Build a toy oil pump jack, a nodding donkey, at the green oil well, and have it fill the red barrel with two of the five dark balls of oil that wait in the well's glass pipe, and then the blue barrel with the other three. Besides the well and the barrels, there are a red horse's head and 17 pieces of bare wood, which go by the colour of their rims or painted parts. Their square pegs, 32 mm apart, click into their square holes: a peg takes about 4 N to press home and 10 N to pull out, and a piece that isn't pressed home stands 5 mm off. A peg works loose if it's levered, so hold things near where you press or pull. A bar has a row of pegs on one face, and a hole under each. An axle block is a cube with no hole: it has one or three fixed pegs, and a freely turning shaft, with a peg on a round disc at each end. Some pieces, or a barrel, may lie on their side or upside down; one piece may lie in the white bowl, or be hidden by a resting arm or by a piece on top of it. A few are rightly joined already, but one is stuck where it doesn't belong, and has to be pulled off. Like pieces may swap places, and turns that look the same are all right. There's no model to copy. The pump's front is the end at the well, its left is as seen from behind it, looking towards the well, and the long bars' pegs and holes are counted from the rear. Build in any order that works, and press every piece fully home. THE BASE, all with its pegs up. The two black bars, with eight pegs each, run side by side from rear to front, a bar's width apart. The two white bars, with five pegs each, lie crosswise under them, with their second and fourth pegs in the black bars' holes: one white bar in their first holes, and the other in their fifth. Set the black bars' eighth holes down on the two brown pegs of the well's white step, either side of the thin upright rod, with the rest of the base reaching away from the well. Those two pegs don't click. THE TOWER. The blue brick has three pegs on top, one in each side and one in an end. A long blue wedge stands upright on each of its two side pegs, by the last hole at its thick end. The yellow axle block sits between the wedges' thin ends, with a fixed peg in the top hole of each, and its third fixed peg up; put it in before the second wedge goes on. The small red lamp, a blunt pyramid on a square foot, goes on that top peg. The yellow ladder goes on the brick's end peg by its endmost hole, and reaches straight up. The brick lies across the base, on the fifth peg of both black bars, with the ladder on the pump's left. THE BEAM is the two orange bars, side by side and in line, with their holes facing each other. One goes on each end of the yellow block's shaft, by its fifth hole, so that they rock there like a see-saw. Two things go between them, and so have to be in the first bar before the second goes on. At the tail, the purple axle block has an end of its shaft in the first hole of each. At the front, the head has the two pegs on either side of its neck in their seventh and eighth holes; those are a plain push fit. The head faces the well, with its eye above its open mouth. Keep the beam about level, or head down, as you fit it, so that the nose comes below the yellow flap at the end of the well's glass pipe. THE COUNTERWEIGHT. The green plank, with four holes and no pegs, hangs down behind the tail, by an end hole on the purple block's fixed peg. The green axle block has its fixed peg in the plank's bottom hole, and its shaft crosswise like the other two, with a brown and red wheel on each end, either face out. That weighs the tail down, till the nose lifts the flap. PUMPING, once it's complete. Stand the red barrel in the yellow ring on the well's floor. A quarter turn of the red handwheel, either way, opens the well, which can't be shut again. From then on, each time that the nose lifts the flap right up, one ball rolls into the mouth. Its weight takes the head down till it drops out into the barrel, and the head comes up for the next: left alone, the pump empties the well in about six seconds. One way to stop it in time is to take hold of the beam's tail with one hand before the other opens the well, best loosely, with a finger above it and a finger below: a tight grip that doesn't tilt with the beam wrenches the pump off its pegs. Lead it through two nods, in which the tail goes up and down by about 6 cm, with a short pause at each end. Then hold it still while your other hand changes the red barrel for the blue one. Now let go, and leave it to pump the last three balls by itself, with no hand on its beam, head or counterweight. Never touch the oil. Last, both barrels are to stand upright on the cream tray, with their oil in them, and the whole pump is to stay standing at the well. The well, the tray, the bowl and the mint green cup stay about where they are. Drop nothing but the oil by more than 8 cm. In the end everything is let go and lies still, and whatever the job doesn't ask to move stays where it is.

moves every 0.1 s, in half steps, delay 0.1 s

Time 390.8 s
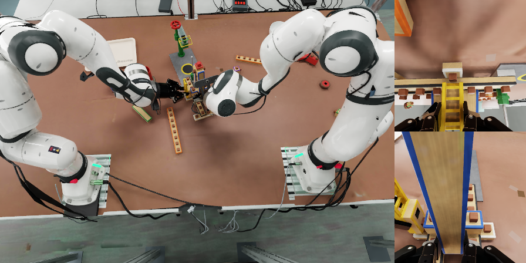C567 R502739405475571566593499536032e593603356 L485738406581550531465500594032e388605353

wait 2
L500502498500500498490
L502502500
L504502500
L506502500498498496490
L508502502
L510502503
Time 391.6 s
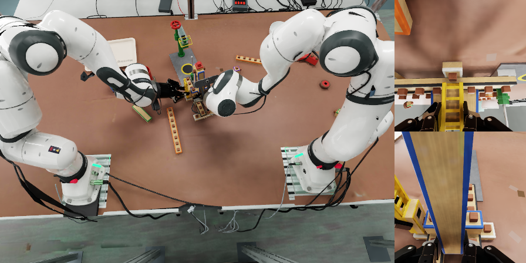C567 R502739405475571566593499536032e593603356 L485738406581550531464501593032e388605353

R496500498 L512502503
R494500498 L516502505
R490500495 L520502507
R486500495 L522502507
R482500493 L524502507
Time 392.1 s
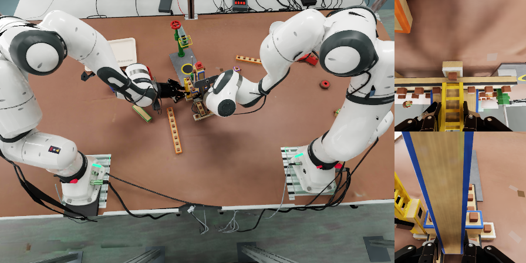C567 R502739405475571566593499536032e593603356 L486738407581550531464501593032e388605353

R479500491 L524502507
R475498490 L526500508
R471498488 L529500510
R467498488 L533500512
R465498486 L535500512
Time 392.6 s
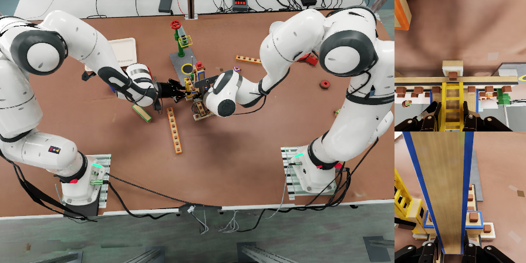C567 R502739405476571566593499536032e593604356 L487738407581550531463501593032e389605354

R463498486 L537500512
R461498484 L539500514
R459498484 L539500514
R459498484 L537500512
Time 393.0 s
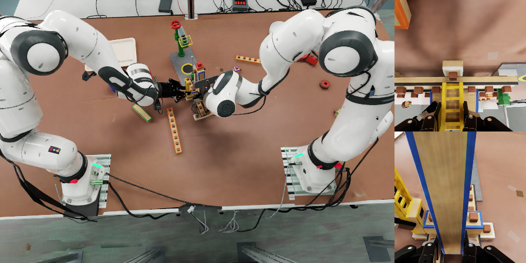C567 R502740405476571567594499535032e593604356 L487738407581550531463501593032e389605353

R459498484 L537500512
R459498484 L537500512
R467498486 L527500510
R475498488 L520500505
R477496491 L518500505
R481496491 L512500503
R486496493 L506500500
R490496495 L500500498
R492496496 L498500498
R498496498 L492500496
R502496500 L488500493
L488500493
L488500493
L488500493
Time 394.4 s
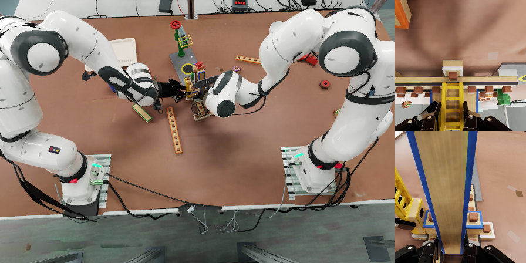C567 R502740406476571567594498535032e593604356 L487738407581550531463501593032e389606354

L488500493
L488500493
L490500493
L490500493
